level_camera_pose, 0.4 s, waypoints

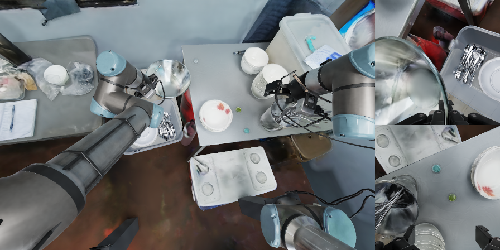R 406 504 314, 0 96 28, -97 -7 24, 88. L -84 680 418, 31 91 29, -67 42 -61, 6. Camera 733, 11 93 34, 99 -12 0
R601626329500596528403493524088 L479670355531591529433542439006

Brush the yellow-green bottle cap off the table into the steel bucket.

R588664342501600505425498566088 L475701354531591529434542438000
